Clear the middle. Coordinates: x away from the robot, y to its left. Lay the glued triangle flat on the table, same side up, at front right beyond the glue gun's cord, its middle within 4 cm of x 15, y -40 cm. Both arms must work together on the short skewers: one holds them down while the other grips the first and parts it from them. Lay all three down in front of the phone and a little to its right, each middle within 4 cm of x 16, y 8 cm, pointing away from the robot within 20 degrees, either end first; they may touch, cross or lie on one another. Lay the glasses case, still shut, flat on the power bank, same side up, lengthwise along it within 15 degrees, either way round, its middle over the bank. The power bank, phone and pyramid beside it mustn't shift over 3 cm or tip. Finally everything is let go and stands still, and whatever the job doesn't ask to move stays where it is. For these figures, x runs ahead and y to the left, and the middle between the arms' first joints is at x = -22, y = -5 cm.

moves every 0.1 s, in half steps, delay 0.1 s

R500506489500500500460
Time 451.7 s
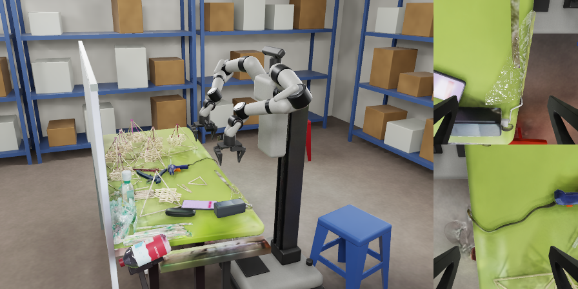C520 R484676744500600501406500467089e515588812 L517675659501600501594499533089e584587625

R501514475500498500460 L495498496
R503528446500498500460 L495498496
R504540425500498500474 L496498499
R510554397499494497490e438568418 L496498499
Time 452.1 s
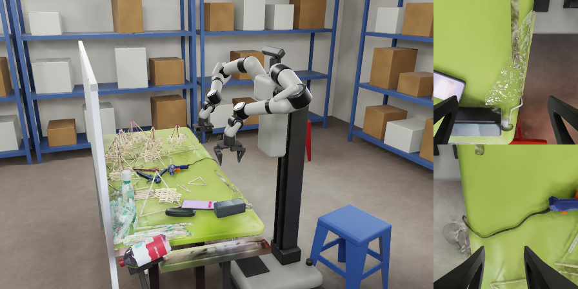C520 R483679738498600501405499468035e511593807 L517675659501600501594499533089e584587625

R509562382499494497500e441574400 L496498499
R506560372498494499500
R505556368496494501500
R510562378496494501500
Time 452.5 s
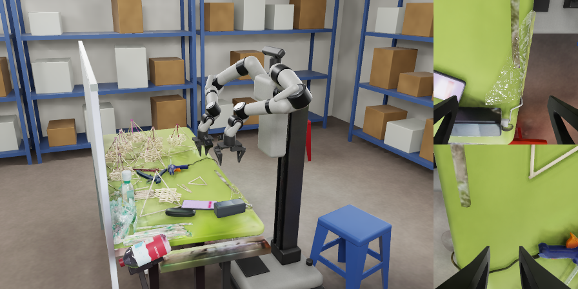C520 R484691717501600502406501466029e500607789 L517675659501600501594499533089e584587625

R509564386498494499500
R507556409
R510546425
R511532447
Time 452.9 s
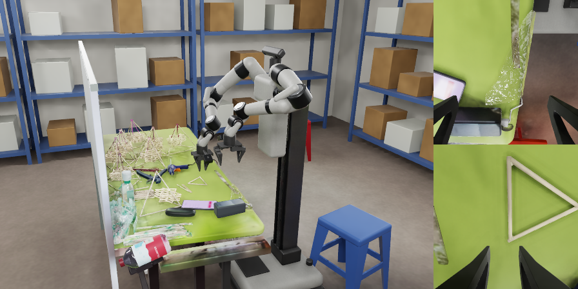C520 R484703697500600501407501464029e498619771 L517675659501600501594499533089e584587625

R505524470
R502510482
R501504492
R501502496
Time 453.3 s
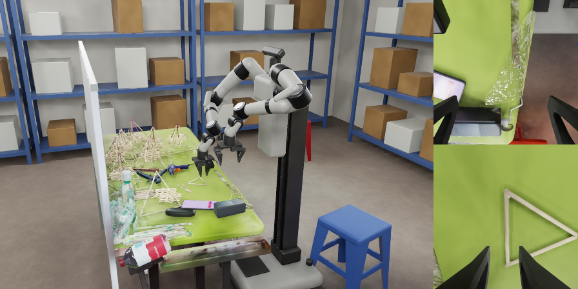C520 R485706692501600501407501463029e498623765 L517675659501600501594499533089e584587625

hold
R501502496
R502500494
hold
hold
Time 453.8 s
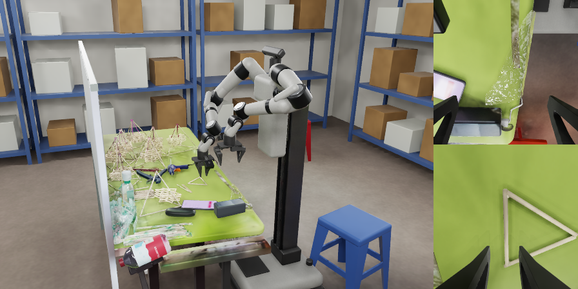C520 R485706692501600501407501463029e498623765 L517675659501600501594499533089e584587625

R500506500500498500500
R500510500
R500512500500498500500
R501510498
R499508497
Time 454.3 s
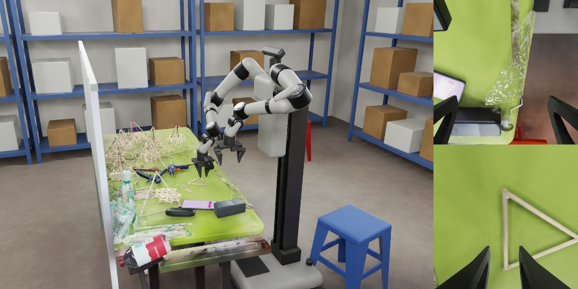C520 R485708692501600501407501462029e499624765 L517675659501600501594499533089e584587625

R499510497499498502500
R499510497
R499510496
R501510498
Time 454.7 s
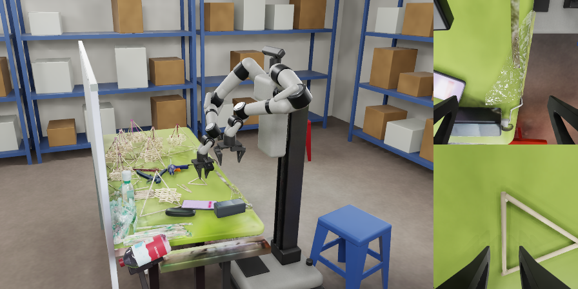C520 R484710692501600500408501462029e499625765 L517675659501600501594499533089e584587625

R501510498497498501500
R501510498
R500512500
R498512499
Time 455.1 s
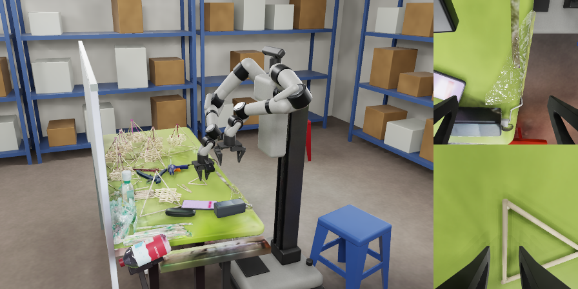C520 R485712692501600499408500461029e500626765 L517675659501600501594499533089e584587625

R498508499
R500500500
hold
R500498500
R500496500
hold
R497498501500500500486
R498498499500500500486
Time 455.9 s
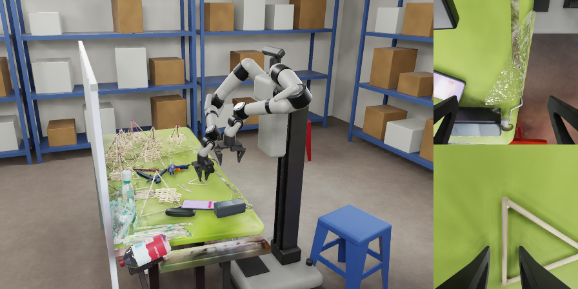C520 R484713692501600500408500461025e500626765 L517675659501600501594499533089e584587625

R501498498500500500479
R500498500500500500486
hold
hold
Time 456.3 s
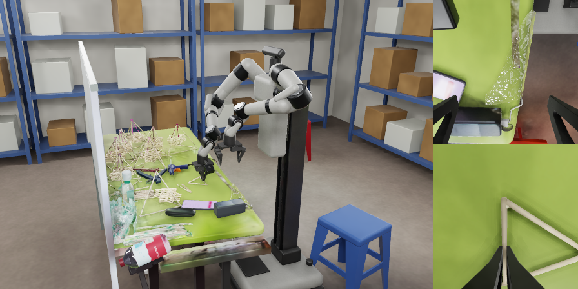C520 R484713692501600499408500461004e500626765 L517675659501600501594499533089e584587625

hold
R500488500
R501474498
R498446499
R496428505
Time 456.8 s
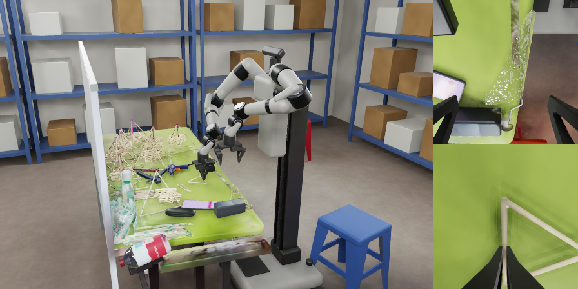C520 R485709691500600498408500460004e499625765 L517675659501600501594499533089e584587625

R495438507
R496458505
R497482508
R498494506
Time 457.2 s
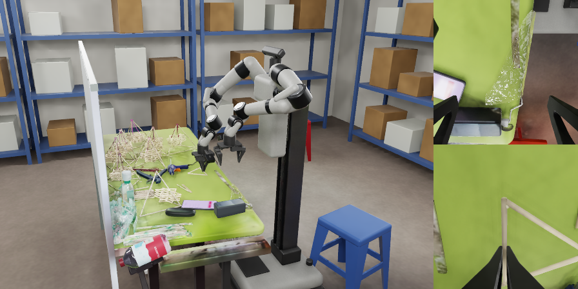C520 R485699691500600498408499460004e497619767 L517675659501600501594499533089e584587625

R499498504
R499498504
R501498504
hold
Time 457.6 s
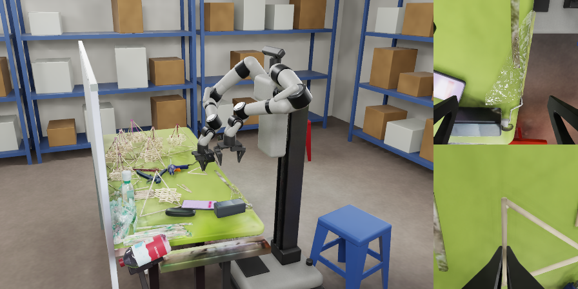C520 R485698691500600498408499460004e497618767 L517675659501600501594499533089e584587625

hold
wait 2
R495500513
R493500525
R483502558
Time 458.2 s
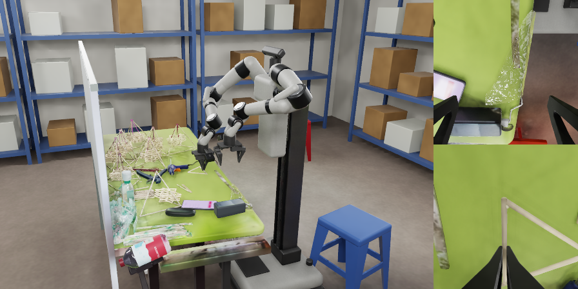C520 R484698693500600499408500461004e497617769 L517675659501600501594499533089e584587625

R478502579
R469504610
R463502625
R459500630
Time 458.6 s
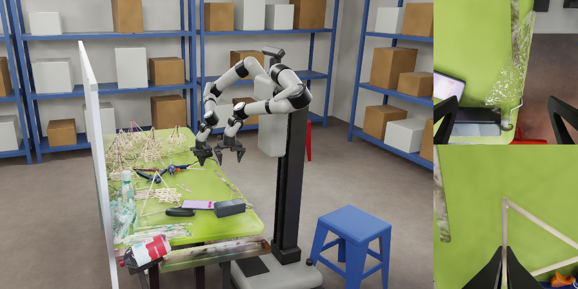C520 R482698710502600499408501460004e499613783 L517675659501600501594499533089e584587625

R457500629
R460500628
R464500629
R464500629
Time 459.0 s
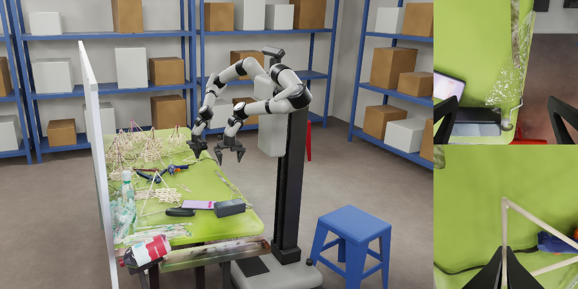C520 R474698735501600499408501460004e506603801 L517675659501600501594499533089e584587625

R466500628
R466502628
R467504633
R472522619
